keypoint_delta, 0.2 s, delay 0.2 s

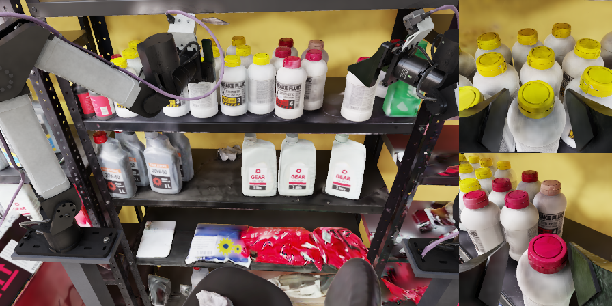R 311 302 757, -58 -15 80, 81 1 59, 70. L -90 299 809, 25 -12 96, 97 2 -25, 69. Camera 450, -2 59 80, 100 4 0

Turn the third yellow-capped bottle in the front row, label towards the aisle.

R503499501506498504497496496 L500500500496500501504500499
